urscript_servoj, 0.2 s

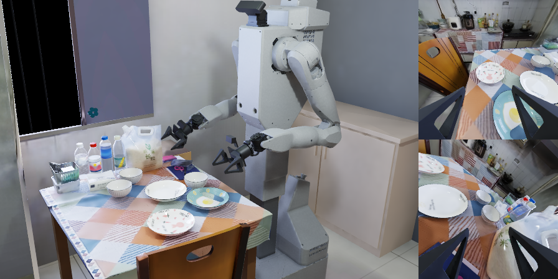R joints 28 -26 6 119 13 -16 4, 465 -234 184, 92 19 -33, 35 -79 51, 75. L joints -30 4 2 -126 4 27 0, 452 240 226, 94 -1 -35, -2 -100 -1, 89. Torso joints -205. Base. Camera 1304 1523 911, -50 -80 -34, -85 53 0
servoj([0.4911, -0.4503, 0.0966, 2.0699, 0.2254, -0.2767, 0.0733]) # right
rq_move(42) # right
servoj([-0.5238, 0.0761, 0.0337, -2.2052, 0.0679, 0.4690, 0.0015]) # left
rq_move(2) # left
set_torso([-0.205])
set_base([0.000, 0.000, 0.0000])

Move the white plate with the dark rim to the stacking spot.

servoj([0.4541, -0.5195, 0.1485, 2.0349, 0.2862, -0.2047, 0.1178]) # right
rq_move(45) # right
